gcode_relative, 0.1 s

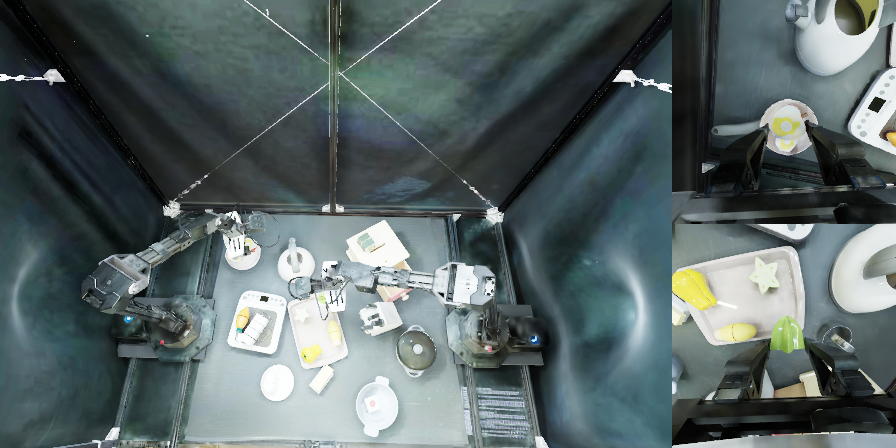R 93 3 78, -5 18 -98, 99 17 -2, 46. L 261 284 80, 7 -26 -96, -96 -27 1, 52. Camera -219 -10 1237, 44 0 -90, 2 -100 1

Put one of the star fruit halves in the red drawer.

T1 G91 G1 X-1.8 Y-11.2 Z18.5 A0.1 B-0.1 C-3.7 S3.0
T2 G91 G1 X-4.5 Y-14.7 Z13.5 A-2.2 B-1.0 C1.7 S11.2
